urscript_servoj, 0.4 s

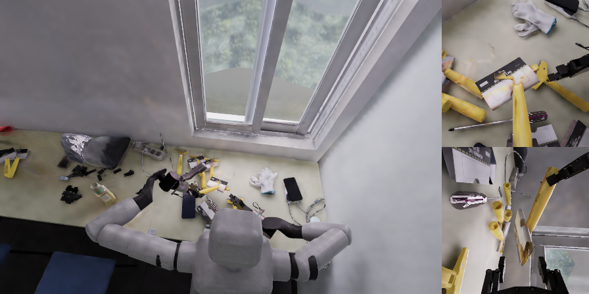R joints 50 51 -111 -110 -34 23 -31, 347 6 106, 60 79 -11, 7 9 99, 47. L joints -74 78 85 -119 -75 53 -20, 350 182 155, 17 -50 -85, -79 -59 19, 28. Camera -99 48 1328, 54 3 -84, 8 -100 1
servoj([0.8719, 0.8901, -1.9396, -1.9280, -0.5878, 0.4095, -0.5422]) # right
rq_move(84) # right
servoj([-1.2977, 1.3534, 1.4889, -2.0784, -1.3146, 0.9217, -0.3505]) # left
rq_move(154) # left

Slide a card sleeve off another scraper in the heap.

servoj([0.8921, 0.8792, -1.9238, -1.9398, -0.5465, 0.3911, -0.4957]) # right
rq_move(86) # right
servoj([-1.2957, 1.3548, 1.4874, -2.0785, -1.3142, 0.9180, -0.3510]) # left
rq_move(255) # left
